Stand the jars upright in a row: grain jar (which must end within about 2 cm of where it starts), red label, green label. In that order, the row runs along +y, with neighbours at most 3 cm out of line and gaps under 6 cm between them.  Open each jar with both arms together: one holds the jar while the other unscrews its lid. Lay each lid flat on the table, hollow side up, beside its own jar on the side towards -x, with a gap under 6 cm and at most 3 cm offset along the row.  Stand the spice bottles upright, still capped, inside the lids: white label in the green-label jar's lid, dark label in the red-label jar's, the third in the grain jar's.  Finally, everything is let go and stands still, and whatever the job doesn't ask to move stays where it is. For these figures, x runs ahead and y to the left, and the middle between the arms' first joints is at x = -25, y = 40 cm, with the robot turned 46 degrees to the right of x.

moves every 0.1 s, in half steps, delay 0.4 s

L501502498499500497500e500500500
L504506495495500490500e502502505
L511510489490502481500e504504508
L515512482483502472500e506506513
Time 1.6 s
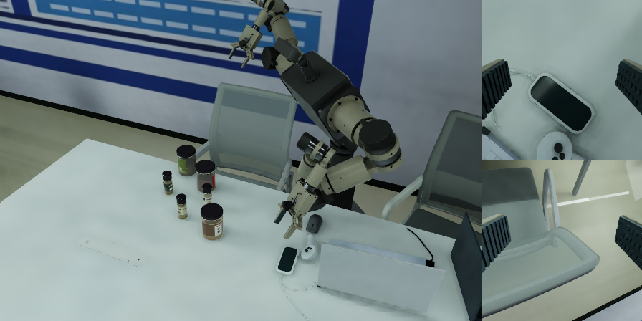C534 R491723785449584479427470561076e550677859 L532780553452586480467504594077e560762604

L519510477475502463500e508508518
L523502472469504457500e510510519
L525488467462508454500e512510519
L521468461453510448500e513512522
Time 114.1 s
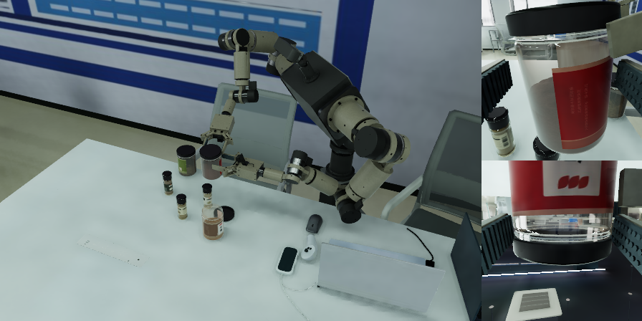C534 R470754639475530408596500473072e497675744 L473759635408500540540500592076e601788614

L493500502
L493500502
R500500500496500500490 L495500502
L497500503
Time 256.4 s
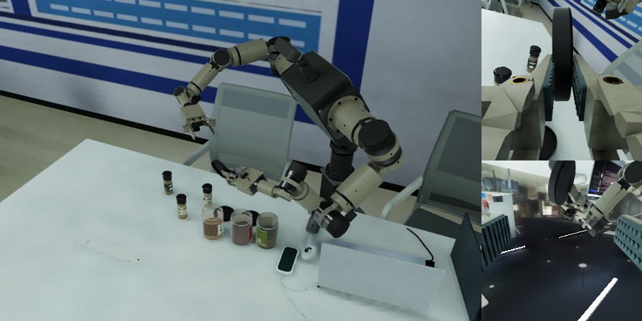C534 R465737642540515410591500541075e476703756 L486751603439527575570473566012e572771571

L563564513449534528490e550508459
L565566514454536526490e548506462
L565564514458536521490e545504465
L565562514464534516490e542500469
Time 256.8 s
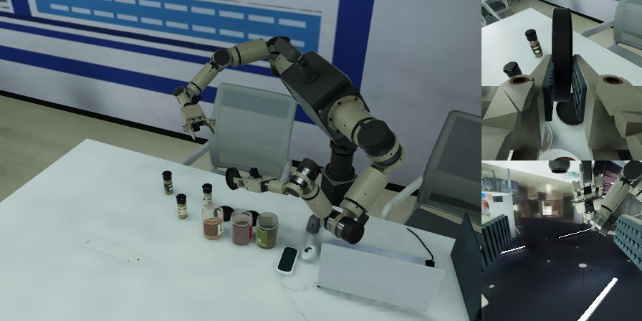C534 R465737642540515410591500541075e476703756 L497762604444543571583524551012e582775562

L566558512469532514490e540500472
L560552510472530511490e534498477
L552544509478526509490e527498480
L542534507485522507490e523498485
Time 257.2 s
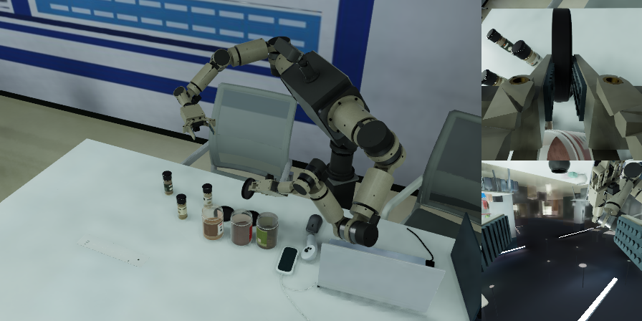C534 R465737642540515410591500541075e476703756 L513777608455558568584554510012e593776553

L530524505490516505490e517498489
L518514503493508502490e508498495
L508506501e503500497
hold
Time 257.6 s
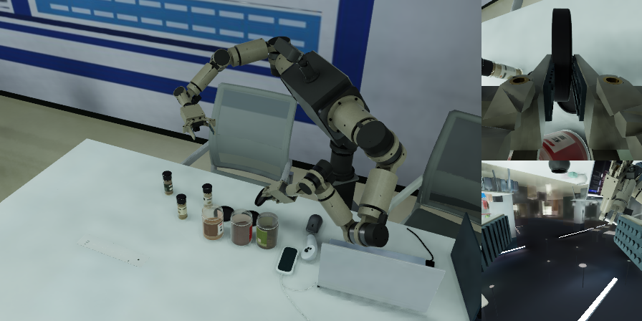C534 R465737642540515410591500541075e476703756 L524786610463566566579559485012e599776549

hold
hold
hold
L500502500500502500490e503500499
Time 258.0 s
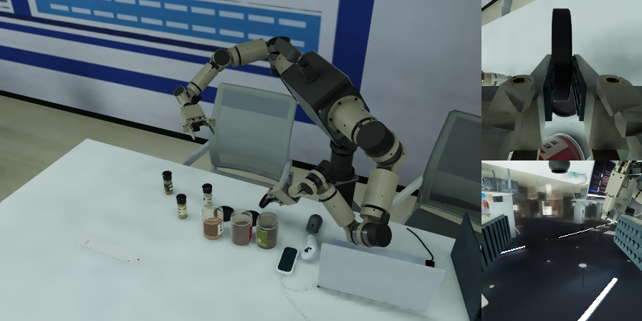C534 R465737642540515410591500541075e476703756 L527788611466568565577560479012e601776548

L502504501500506504490e506500496
L506508500499512508490e514498492
L510514502499516508490e517496489
L513514500498518512490e520496486
L515516499499522515490e525494484
L513518499500524517490e528494483
L514520497499522519490e532494484
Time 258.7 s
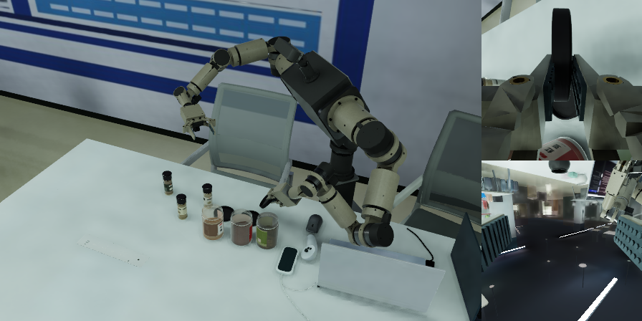C534 R465737642540515410591500541075e476703756 L528790611467567567573563473012e603775546

L515520495499520521490e534492483
L514520492501520522490e534490483
L512518490501518522490e532490482
L509516486501516522490e532488484
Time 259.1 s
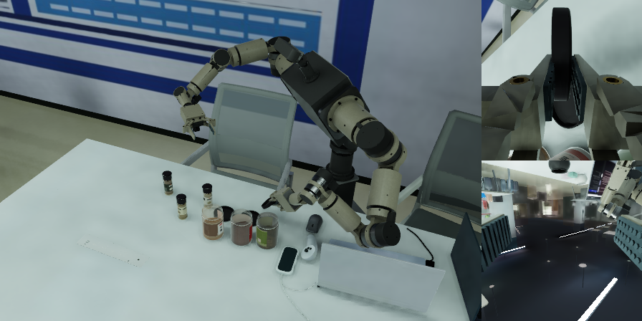C534 R465737642540515410591500541075e476703756 L531793611471563572559571461012e609774543

L508516484501514520490e529488485
L507516486499510519490e526490488
L505514487498508516490e525490490
L505510487500506513490e518492492
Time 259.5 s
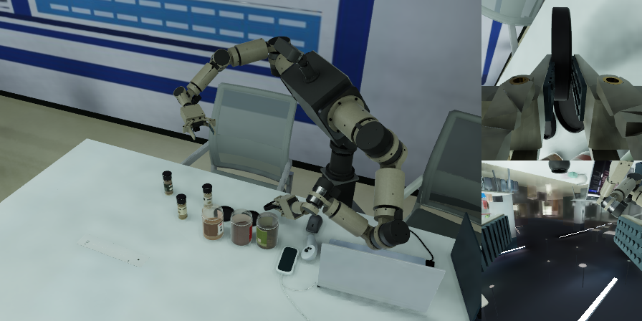C534 R465737642540515410591500541075e476703756 L534797609471558576539580454012e616772539

L502508488500504511490e515494495
L502506494500502506490e508496496
Le501498498
hold
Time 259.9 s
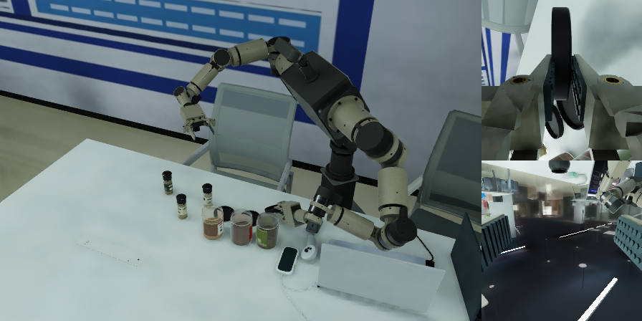C534 R465737642540515410591500541075e476703756 L535799606469554578524584451012e621770537

hold
hold
hold
L500512500
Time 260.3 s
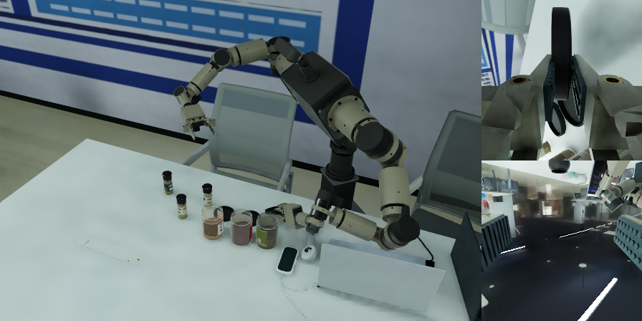C534 R465737642540515410591500541075e476703756 L535800605468553579520585451012e623769536

L500524500
L500528500
L500520500
L500512500
L500510500
L500504500
hold
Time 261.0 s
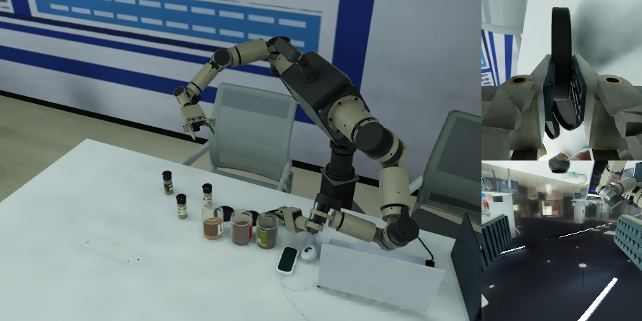C534 R465737642540515410591500541075e476703756 L535805605468553579520585451012e624770537

L500500500500500500540
L500500500500500500540
L500500500500500500540
L500500500500500500537
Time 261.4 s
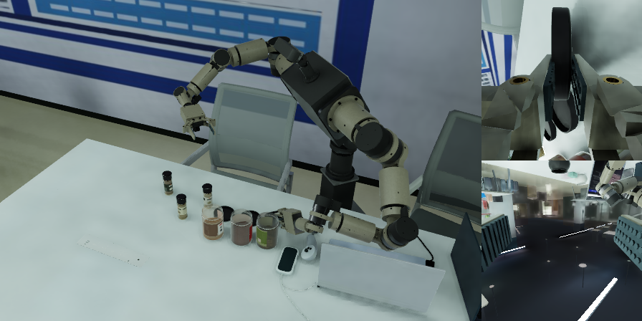C534 R465737642540515410591500541075e476703756 L535806605468553579520585451012e624770538

L500500500500500500523
L500500500500500500512
hold
hold
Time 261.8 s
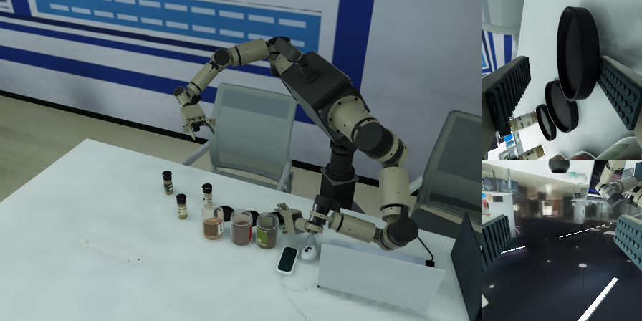C534 R465737642540515410591500541075e476703756 L535806605468553579520585451058e624770538

hold
hold
L502500494
L505498487
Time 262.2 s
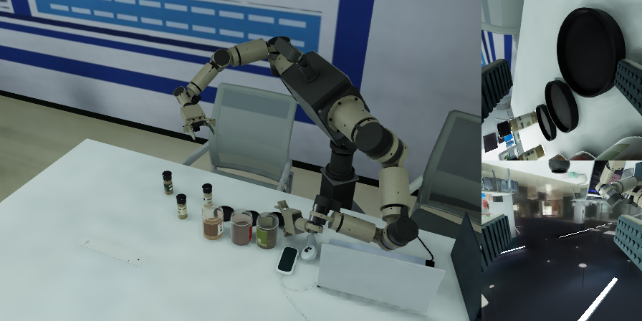C534 R465737642540515410591500541075e476703756 L535806605468553579520585451075e624770538

L506498485
L505496487
L504486489
L503478491
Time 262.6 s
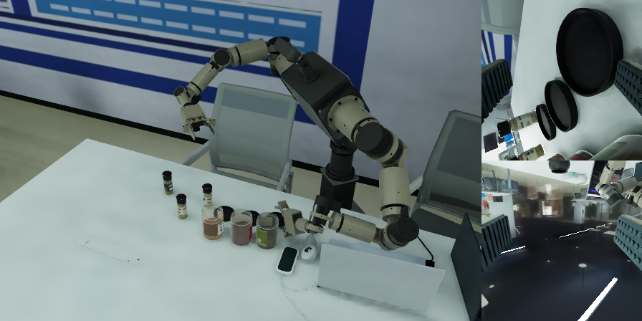C534 R465737642540515410591500541075e476703756 L536806604468553579520585451075e624770537

L503474491
L503474491
L503474491
L503478493
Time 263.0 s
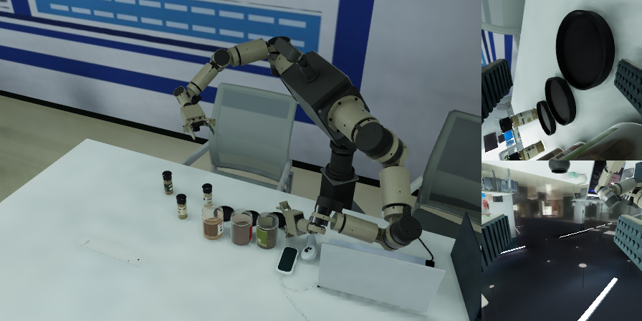C534 R465737642540515410591500541075e476703756 L537803602468553579520585451075e625768536

L500490496
hold
hold
hold
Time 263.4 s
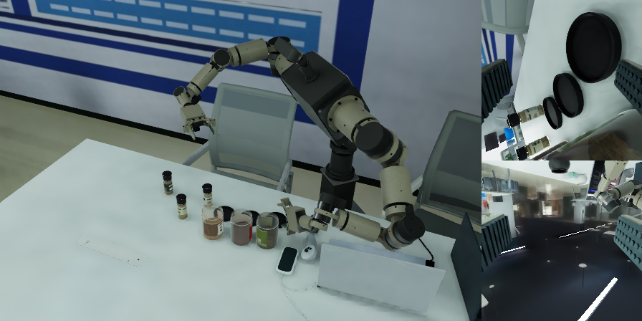C534 R465737642540515410591500541075e476703756 L538798600468553579520585451075e626767534

R503500499501502492500e500504500
R505504493499506468500e497514503
R504510489500514438500e492532505
R502520488504518410500e489538511
R497532490505520389500e489550513
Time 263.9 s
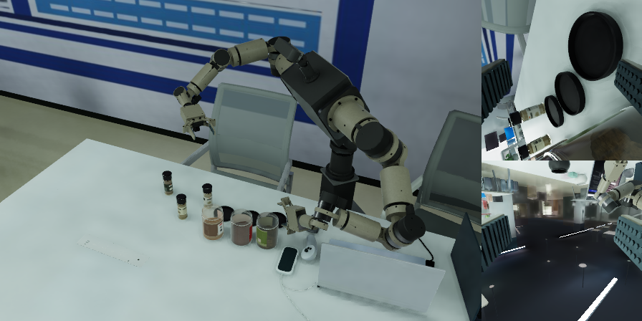C534 R465737642540515410591498540075e476704756 L537798600468553579520585451075e626766534

R491550495507522377500e490556515
R489570502509520367500e491560518
R495590509510518365500e496564518
R506602513510516369500e497560518
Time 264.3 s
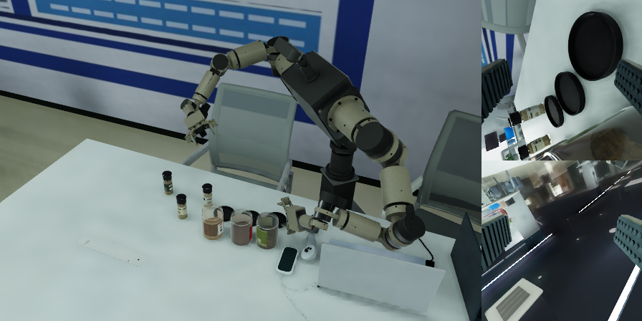C534 R465741639529492405574438528075e475712758 L537798600468553579520585451075e626766534

R518602515510512382500e500554517
R526592516507510400500e501544515
R529572515507508424500e502534511
R522542510503504456500e501518509
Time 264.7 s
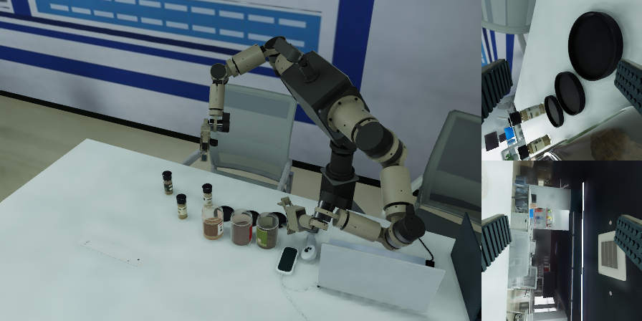C534 R464757640503483401498401516075e473723761 L537798600468553579520585451075e626766534

R507514505501502485500e501508503
hold
hold
hold
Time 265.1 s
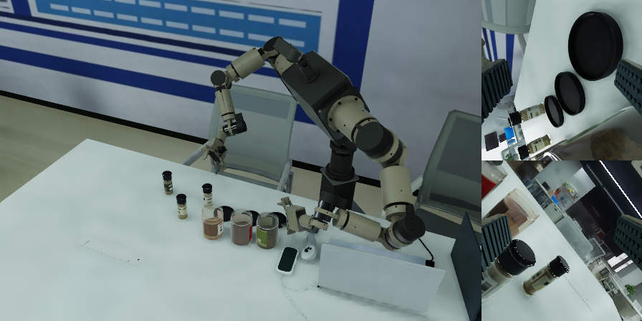C534 R469775643487493401437424514075e474732764 L537798600468553579520585451075e626766534

hold
R496504499502500494500e501498498
R490516492506502479500e501490492
R485532488512506462500e503480482
R483544487517510449500e503472475
R489548489516514440500e506468472
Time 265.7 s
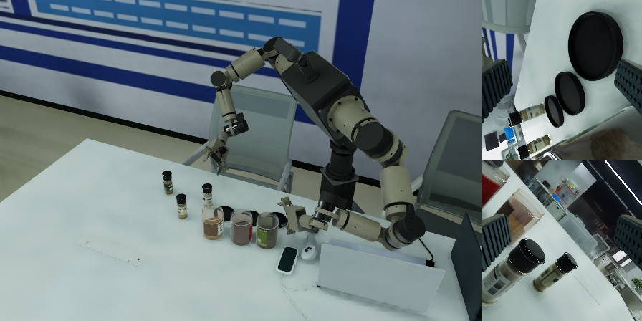C534 R469776644486495401433427513075e474732764 L537798600468553579520585451075e626766534

R496550494517516436500e507466470
R503548499517516438500e508464473
R508538501512516445500e509470476
R512530502510514457500e508476479
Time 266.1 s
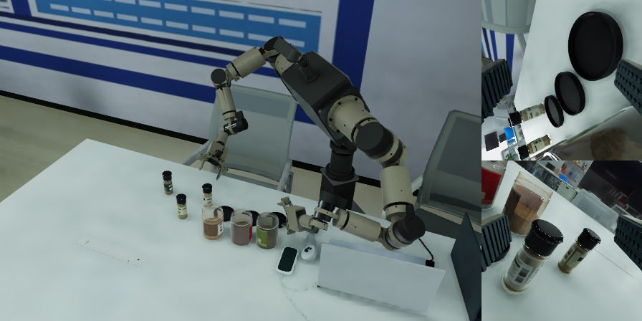C534 R466785641480511403413452512075e474728761 L537798600468553579520585451075e626766534

R507518503505508474500e504486489
R504506501501502492500e501496496
hold
hold
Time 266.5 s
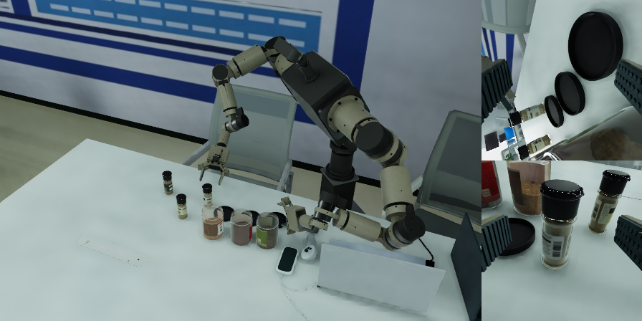C534 R467795642478531408402493521075e476721755 L537798600468553579520585451075e626766534

hold
hold
R498504489500500500487
R496508477500500500487
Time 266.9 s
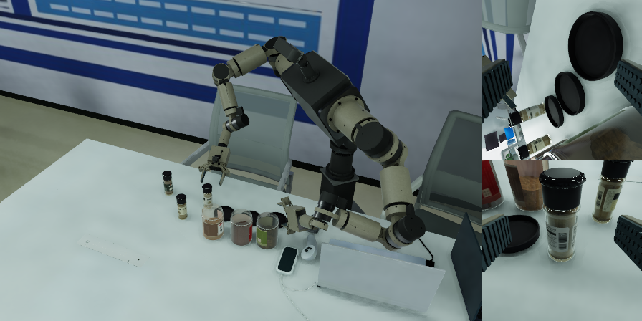C534 R467796642478534408403500523075e476720754 L537798600468553579520585451075e626766534

R495508473500500500490
R495508474
R496508477
R497508480
R496506482
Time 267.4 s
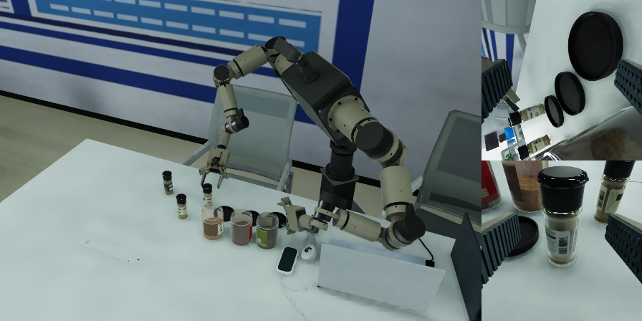C534 R466797638478534409403500523063e478722752 L537798600468553579520585451075e626766534

R497504484
R498504489
R498504489
R498502493
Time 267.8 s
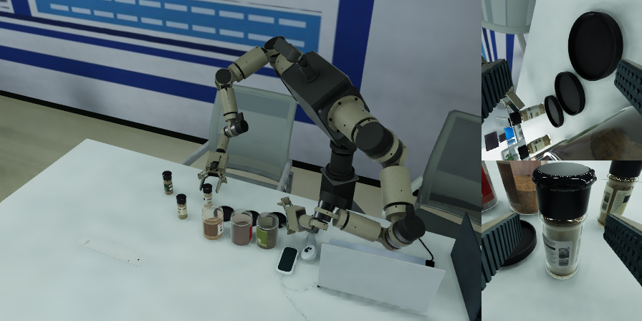C534 R465799634478534409403500523063e480724749 L537798600468553579520585451075e626766534

hold
R500500500501500498460
R500500500501500498460
R500500500500500500460
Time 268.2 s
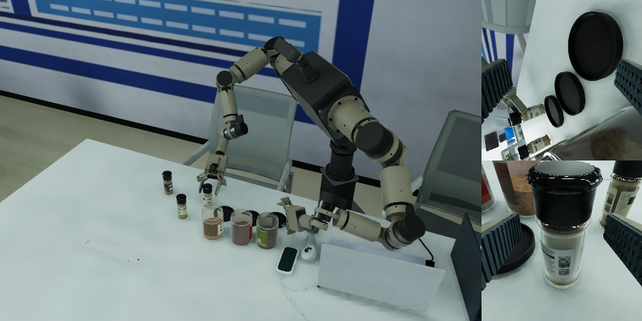C534 R465800631478534408403500523063e481726747 L537798600468553579520585451075e626766534

R500500500500500500463
R500500500500500500464
R500500500500500500464
R500488500
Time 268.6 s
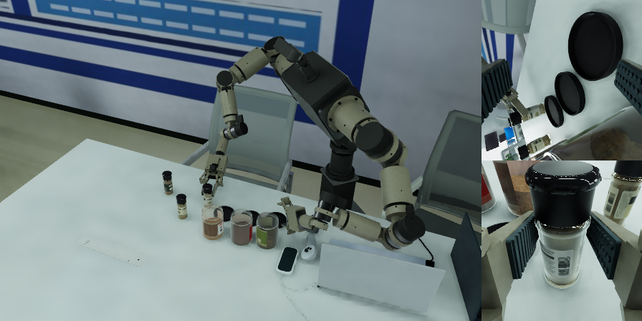C534 R465800631478534409403500523037e481726747 L537798600468553579520585451075e626766534

R500476500
R500472500
R500472500
R498472499
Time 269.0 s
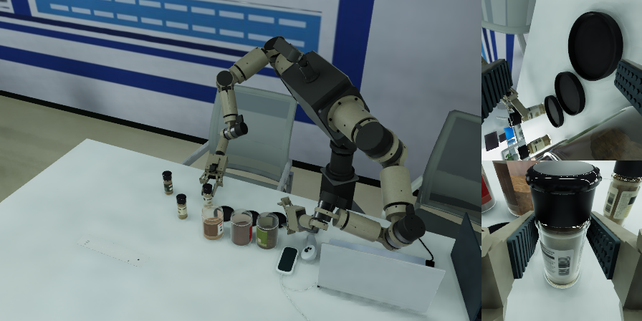C534 R465799631478534409403500523037e481725747 L537798600468553579520585451075e626766534

R498484499
R500496500
hold
hold
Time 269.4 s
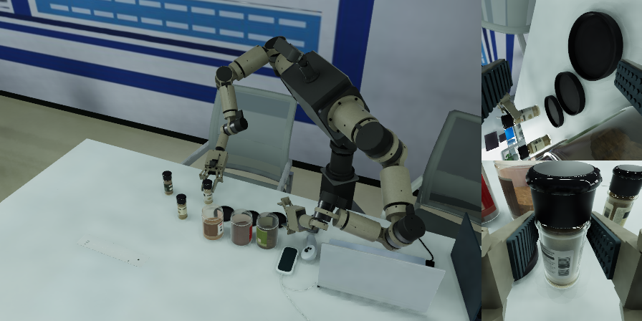C534 R465793631478534409403500523037e480720747 L537798600468553579520585451075e626766534

hold
R583498465501482498490e514504480
R739490414501446496490e539510446
R765482419500442496490e545510442
R628488466499474497490e523504472
R521496495
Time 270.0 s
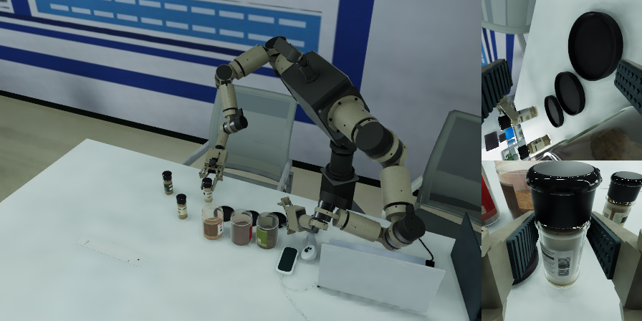C534 R469792629481534408402500520037e481719746 L537798600468553579520585451075e626766534

hold
hold
hold
R564508472499486502490e520524480
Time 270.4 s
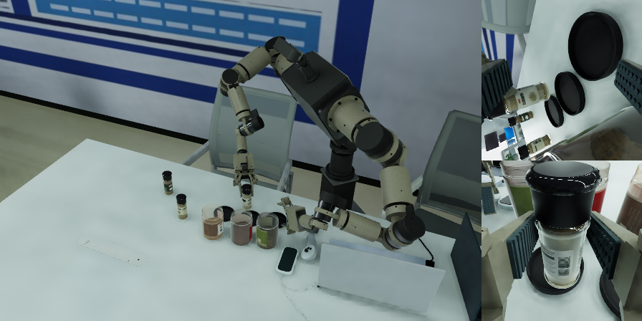C534 R505790618508535407400502492037e487721738 L537798600468553579520585451075e626766534

R676516429499464504490e563560445
R688510431497464501490e573560442
R588500471498484499490e535526475
R515500495
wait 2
